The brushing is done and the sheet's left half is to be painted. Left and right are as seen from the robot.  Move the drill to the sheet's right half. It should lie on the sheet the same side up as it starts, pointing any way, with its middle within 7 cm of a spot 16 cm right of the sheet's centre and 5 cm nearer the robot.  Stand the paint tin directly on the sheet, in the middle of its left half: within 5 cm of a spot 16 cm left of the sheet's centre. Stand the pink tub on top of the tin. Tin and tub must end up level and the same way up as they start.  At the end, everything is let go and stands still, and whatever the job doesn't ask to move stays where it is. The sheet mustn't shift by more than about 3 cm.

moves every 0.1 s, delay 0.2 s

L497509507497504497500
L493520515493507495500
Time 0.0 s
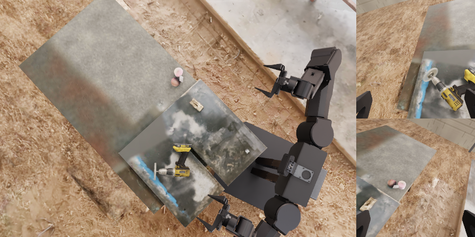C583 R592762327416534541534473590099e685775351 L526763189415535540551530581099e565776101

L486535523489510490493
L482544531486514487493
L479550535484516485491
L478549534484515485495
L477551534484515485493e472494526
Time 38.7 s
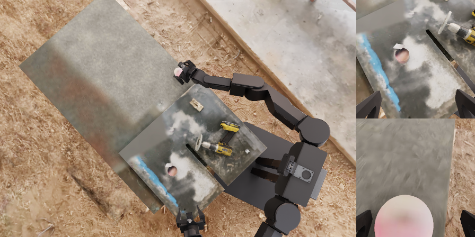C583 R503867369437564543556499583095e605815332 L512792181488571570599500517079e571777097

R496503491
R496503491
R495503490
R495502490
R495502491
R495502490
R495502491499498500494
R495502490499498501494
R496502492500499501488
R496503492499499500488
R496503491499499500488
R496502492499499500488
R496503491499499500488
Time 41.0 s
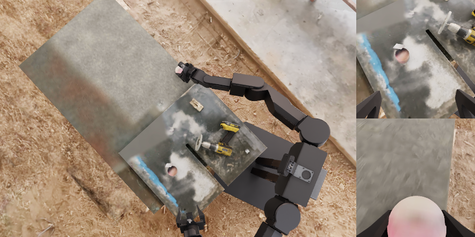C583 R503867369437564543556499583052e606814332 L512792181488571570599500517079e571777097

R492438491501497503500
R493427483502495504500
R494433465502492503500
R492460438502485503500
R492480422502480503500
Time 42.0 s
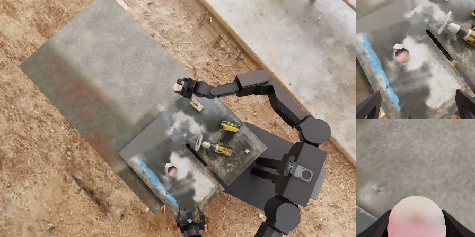C583 R501840332427565522530502595052e610807337 L512792181488571570599500517079e571777097

R500501419500480501500
R498501411500478501500
R499501410500478501500
R501501413500479501500
R502502415500479500500
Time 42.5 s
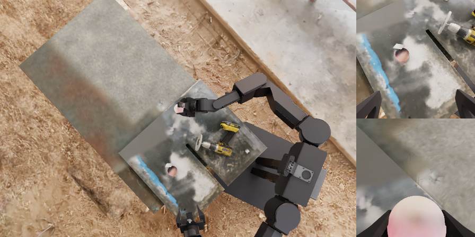C583 R500840304423564502503501600052e607809335 L512792181488571570599500517079e571777097

R502502415500479500500
R502501416500479501500
R502499418500480501500
R501500421500481501500
R500499428500483501500
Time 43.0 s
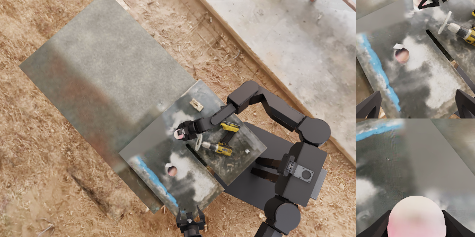C583 R500842264428564474467501594052e596811324 L512792181488571570599500517079e571777097

R499499438501485500500
R498498454501489500500
R497498465500492501500
R498499481500496501500
R499499492
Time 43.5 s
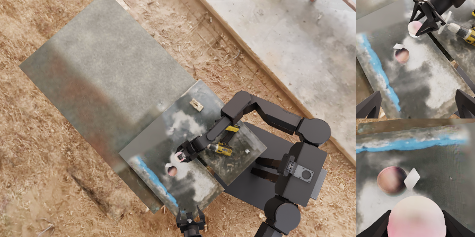C583 R501842236436564458445501584052e586811311 L512792181488571570599500517079e571777097

R500498495
R500498494
R500498494
R500498494
R500498494
R500498494
R500498495
R500498496
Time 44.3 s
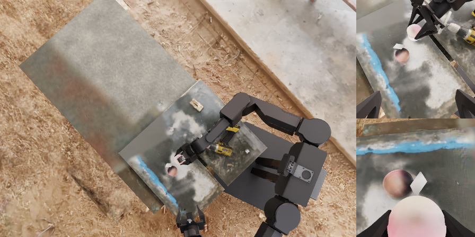C583 R500842232437564456443501582052e585811309 L512792181488571570599500517079e571777097

hold
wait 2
R495501490
R490502482
R484504468
R479506462
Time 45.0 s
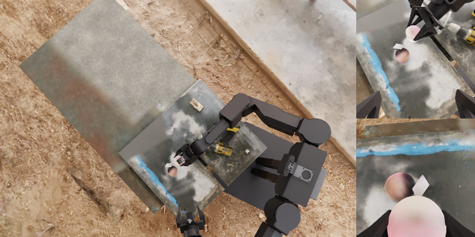C583 R500842230437564455442500582052e584810308 L512792181488571570599500517079e571777097

R480515469
R484524480
R490527497
R496527505501502498500
R501520504
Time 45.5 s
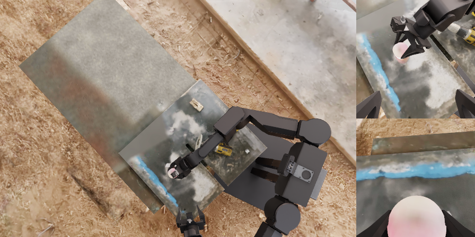C583 R491846213437563454441500581052e576810291 L512792181488571570599500517079e571777097

R502514502
R502509500
R502507500
R502506500e500499500
R502506500
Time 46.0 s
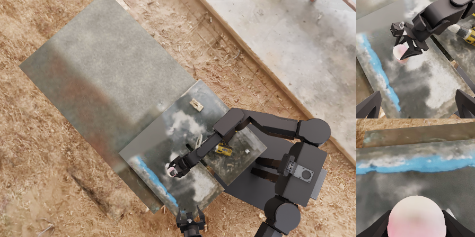C583 R490851215437563455442500581052e576812289 L512792181488571570599500517079e571777097

R502505501
hold
hold
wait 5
R500501501500500500540
R500500500500500500540
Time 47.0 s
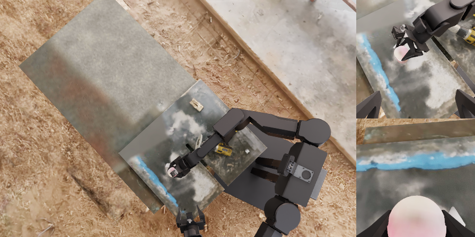C583 R491853214438564455441500581052e576812289 L512792181488571570599500517079e571777097

R500501501500500499533
R500501501500500499513
hold
R499500502
R499500502
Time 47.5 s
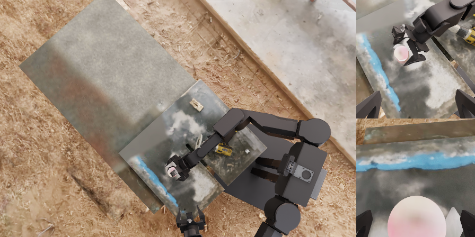C583 R491853214438564455441500581094e576811289 L512792181488571570599500517079e571777097

hold
R502490503
R504480505
R512462505
R519451510
R526451518499499503500
R532455519499498503500
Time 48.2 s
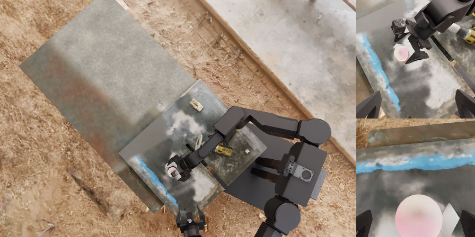C583 R493845216439566456442501582095e577809292 L512792181488571570599500517079e571777097

R531466511499496502500
R524473507499497502500
R514484501
R508492499
R504497500
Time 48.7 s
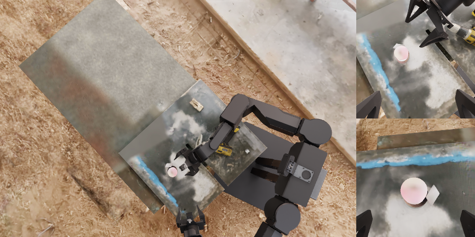C583 R504830224438565456442500582095e581803306 L512792181488571570599500517079e571777097

R503498500
R503498500
R503498501
R503498501
R503498501
R503498501
R503498501
R502498500
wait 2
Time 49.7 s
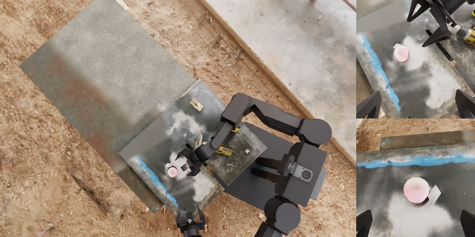C583 R505829223438564455441500581095e581803306 L512792181488571570599500517079e571777097

hold
hold
hold
hold
hold
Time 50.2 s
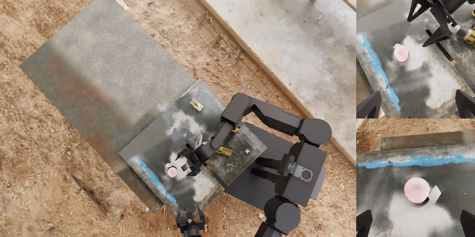C583 R505828223438564455441500581095e582803307 L512792181488571570599500517079e571777097

hold
hold
hold
hold
hold
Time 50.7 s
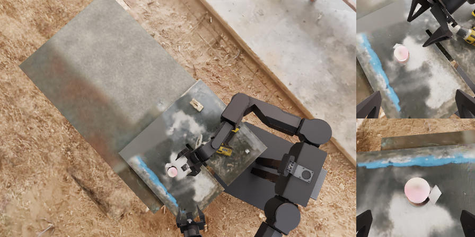C583 R505828223438564455441500581095e582803307 L512792181488571570599500517079e571777097

hold
hold
hold
hold
hold
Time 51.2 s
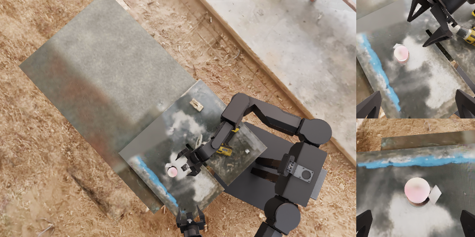C583 R505828223438564455441500581095e582803307 L512792181488571570599500517079e571777097

done
